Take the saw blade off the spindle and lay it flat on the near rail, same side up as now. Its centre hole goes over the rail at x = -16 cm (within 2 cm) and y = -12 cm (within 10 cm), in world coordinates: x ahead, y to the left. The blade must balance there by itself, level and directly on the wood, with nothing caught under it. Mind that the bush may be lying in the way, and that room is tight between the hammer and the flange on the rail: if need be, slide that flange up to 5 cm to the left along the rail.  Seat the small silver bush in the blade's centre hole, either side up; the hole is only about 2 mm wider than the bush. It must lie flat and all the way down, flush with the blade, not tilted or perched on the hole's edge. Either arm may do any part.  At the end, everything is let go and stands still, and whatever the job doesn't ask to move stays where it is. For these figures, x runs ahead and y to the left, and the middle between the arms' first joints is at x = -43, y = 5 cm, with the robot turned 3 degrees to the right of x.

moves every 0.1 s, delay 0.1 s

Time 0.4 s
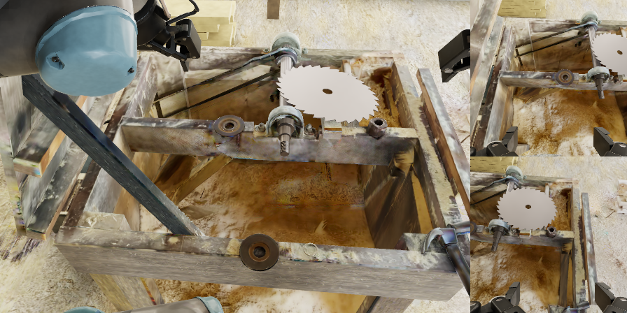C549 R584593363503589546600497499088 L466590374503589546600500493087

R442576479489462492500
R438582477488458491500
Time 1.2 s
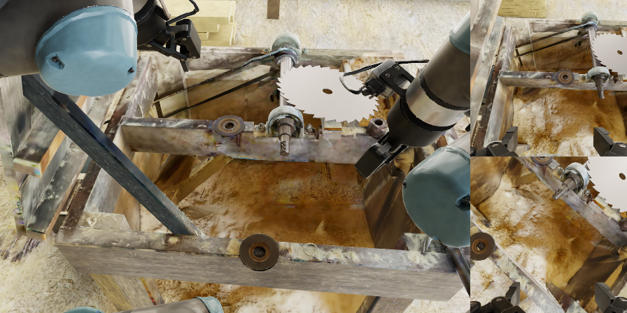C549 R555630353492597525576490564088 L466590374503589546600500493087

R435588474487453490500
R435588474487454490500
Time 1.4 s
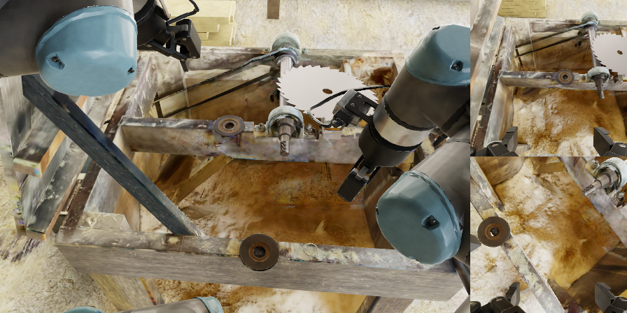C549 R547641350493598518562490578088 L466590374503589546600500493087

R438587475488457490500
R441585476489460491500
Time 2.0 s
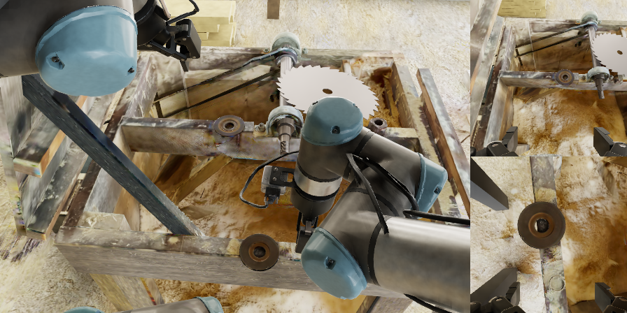C549 R526671343498600502518498598088 L466590374503589546600500493087

R484541492498494499500
R489530495499497499500
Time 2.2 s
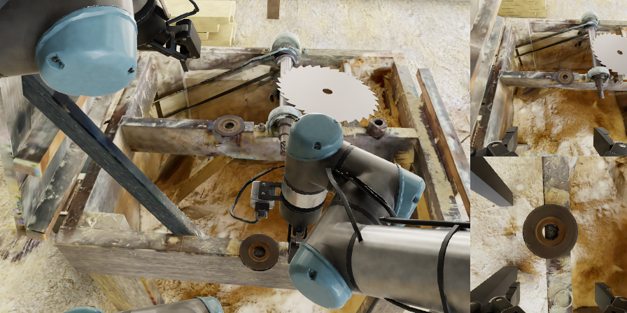C549 R523678341500600501513499599088 L466590374503589546600500493087

R494519497
R496512498
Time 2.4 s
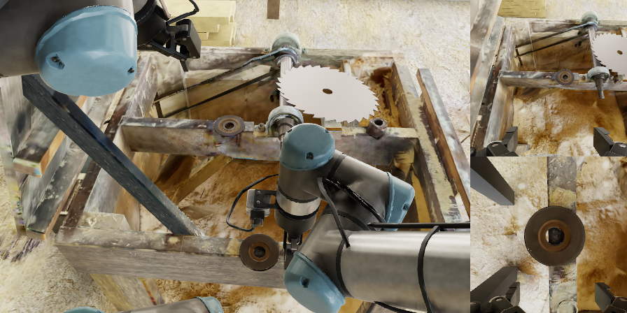C549 R521682341500600500511500599088 L466590374503589546600500493087

R498506499
R499503499
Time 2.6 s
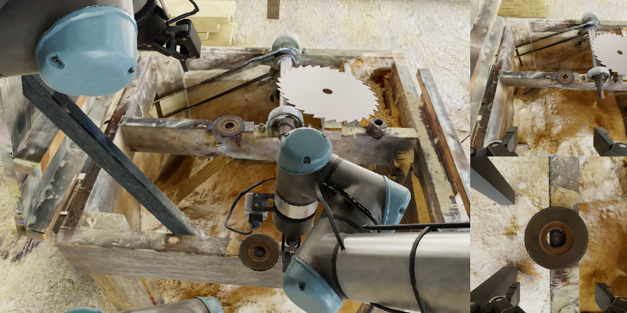C549 R521683340500600500511500599088 L466590374503589546600500493087

hold
hold
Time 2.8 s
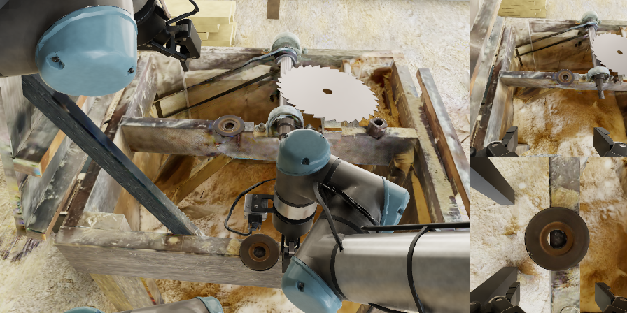C549 R521684340500600500511500599088 L466590374503589546600500493087

hold
R500502500500500500493
R500503500500500500493
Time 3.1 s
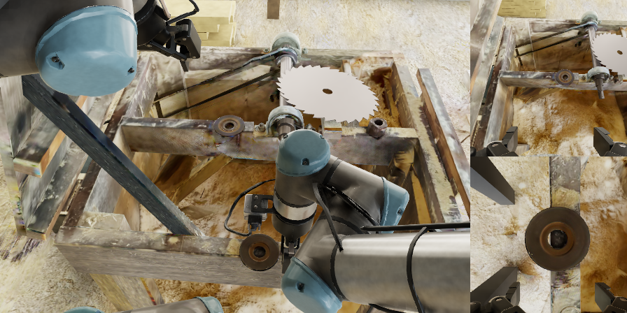C549 R521684340500600500511500599088 L466590374503589546600500493087

R501506501500500500475
R501509501500500500475
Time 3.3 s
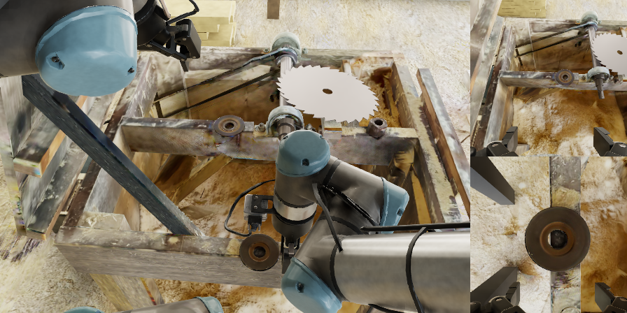C549 R521684340500600500511500599086 L466590374503589546600500493087

R500511502500500500461
R499512502500500500465
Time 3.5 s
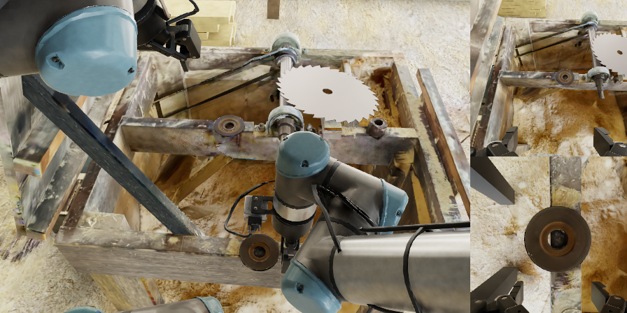C549 R521685340500600500511500599077 L466590374503589546600500493087

R494510503500500500468
R490508503500500500478
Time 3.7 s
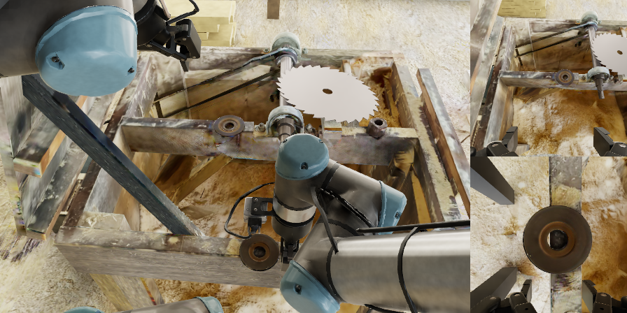C549 R520686341500600500511500599059 L466590374503589546600500493087

R484505503500500500486
R479503504500500500495
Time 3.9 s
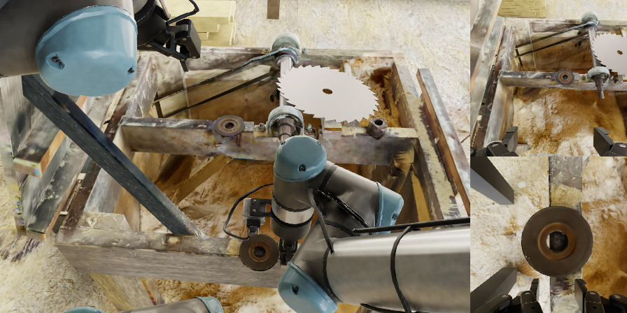C549 R520688341500600500511500599045 L466590374503589546600500493087

R476501505
R474500505
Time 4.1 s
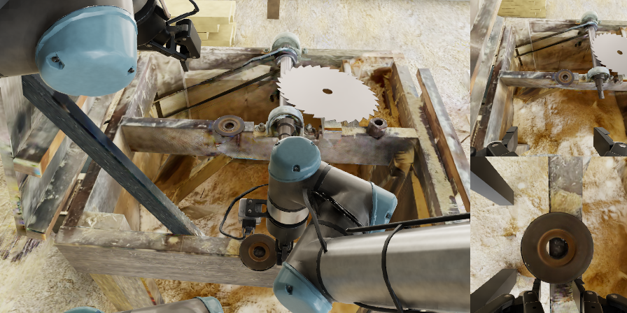C549 R517688341501600500511500599041 L466590374503589546600500493087

R474499505
R474499505
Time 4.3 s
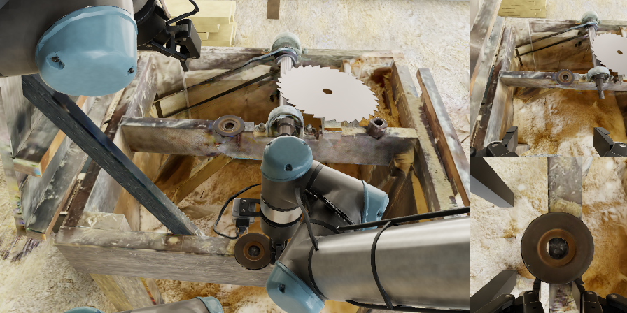C549 R515688342501600500511500599041 L466590374503589546600500493087

R478499504
R482499503
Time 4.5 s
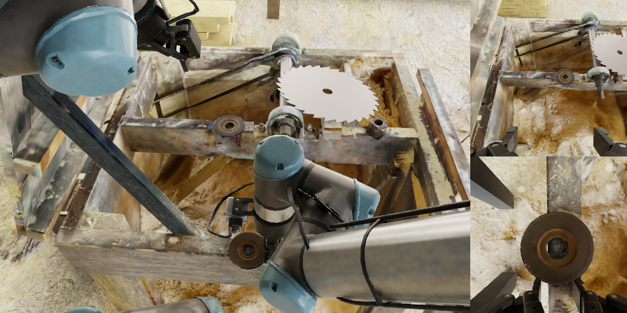C549 R512688342501600500511500599041 L466590374503589546600500493087

R487499502
R492499502
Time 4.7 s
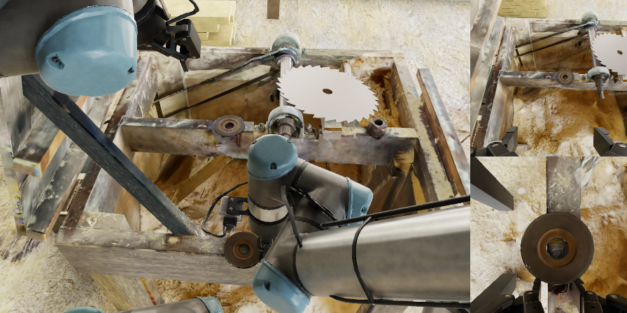C549 R510688342501600500511500599041 L466590374503589546600500493087

R495499501
R497499501
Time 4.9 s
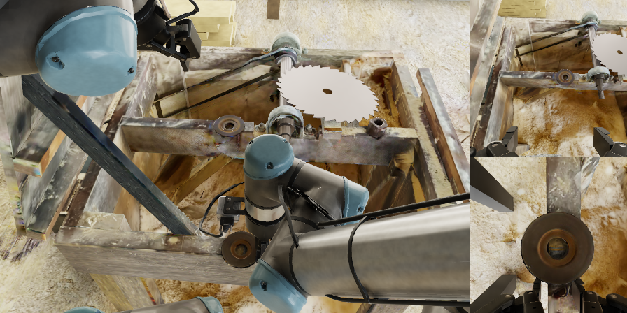C549 R508688343501600500511500599041 L466590374503589546600500493087

R498499501
hold
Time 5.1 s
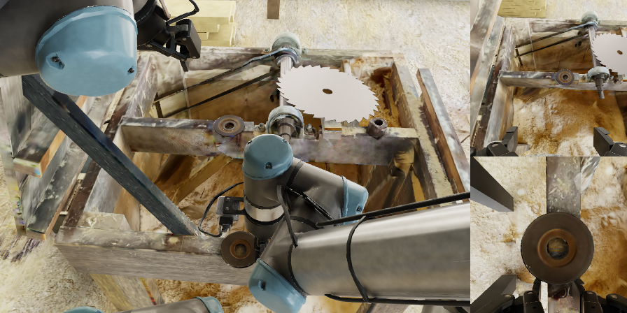C549 R508688343501600500511500599041 L466590374503589546600500493087

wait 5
R505500500
R510499500
R522497500500500500508
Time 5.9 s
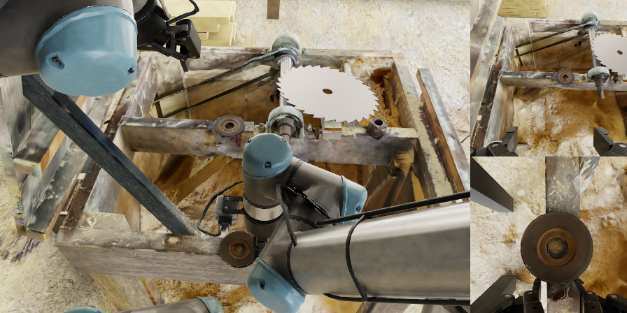C549 R508688343500600500511500599041 L466590374503589546600500493087

R533495500500500500508
R547492500500500500516
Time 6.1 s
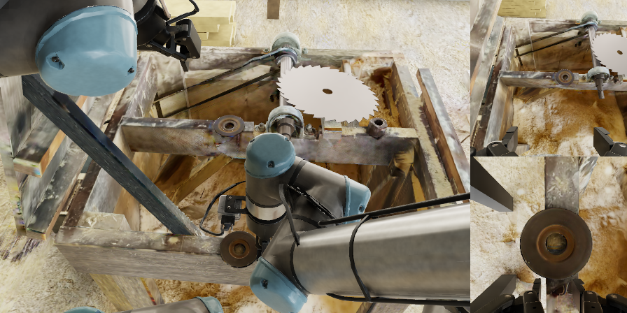C549 R510688343500600500511500599041 L466590374503589546600500493087

R557490500500500500516
R559489500500500500519
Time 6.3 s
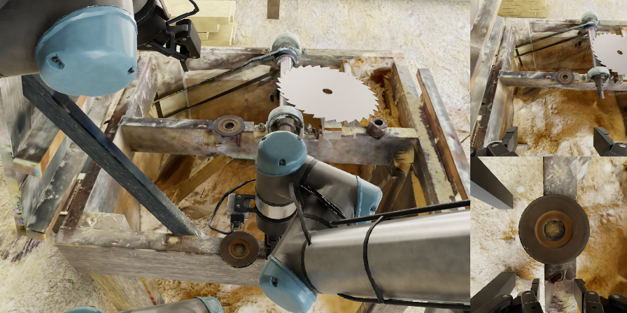C549 R515687343500600500511500599047 L466590374503589546600500493087

R559490500500500500514
R549492500500500500513
